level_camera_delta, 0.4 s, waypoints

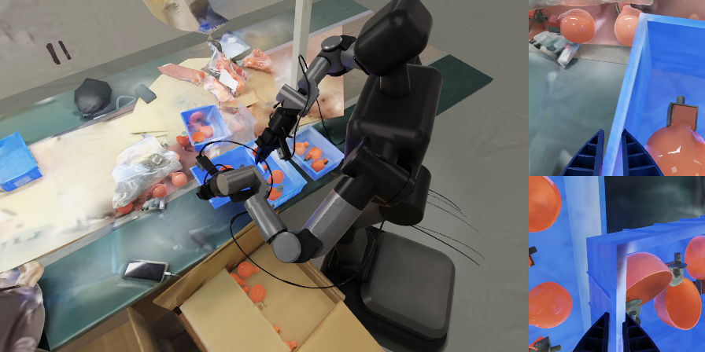R -25 973 779, -44 85 -28, -72 -53 -45, 9. L -227 975 648, -56 74 37, 67 13 73, 13. Camera 1148, 0 81 59, 100 0 0

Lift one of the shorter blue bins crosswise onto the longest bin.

R601506568500500500491 L602502566499499501487
